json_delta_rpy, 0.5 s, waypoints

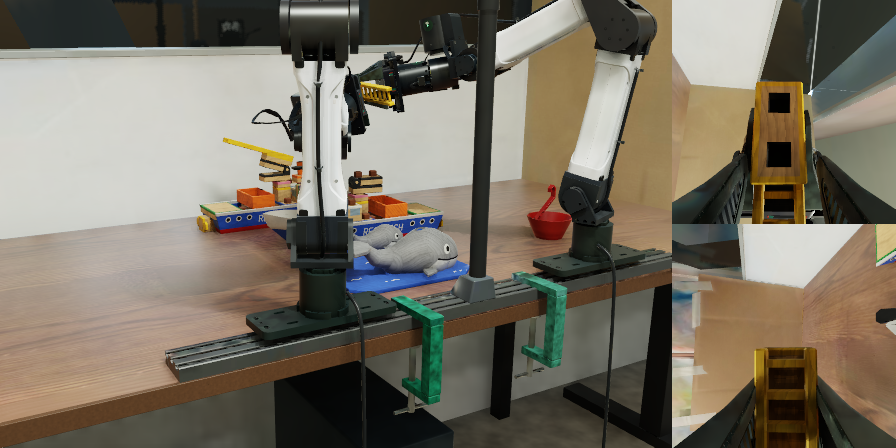R 357 4 306, 51 84 -19, 5 -25 -97, 32. L 325 17 303, 68 -69 23, -5 28 96, 45. Camera -784 651 379, 86 -46 -24, -47 -88 0

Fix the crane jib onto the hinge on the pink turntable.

{"right": {"position": {"x": -0.9, "y": -0.3, "z": -0.4}, "rotation": {"roll": -0.1, "pitch": -0.3, "yaw": 0.0}, "grip": 0.20}, "left": {"position": {"x": -24.4, "y": 22.9, "z": -11.0}, "rotation": {"roll": 0.1, "pitch": 0.5, "yaw": -0.1}}}
